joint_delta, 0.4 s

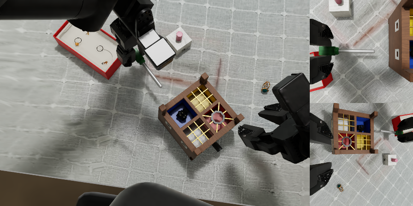R joints -77 -74 96 -137 -95 43 -29, 333 -152 163, 35 35 -87, 70 -71 0, 39. L joints 79 161 41 -78 24 0 -47, 484 130 78, -3 -3 -100, -70 72 0, 20. Camera 154 39 867, 26 4 -97, 14 -99 0

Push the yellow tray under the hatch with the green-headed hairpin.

R527545515536535475498501 L500500500500500500500480
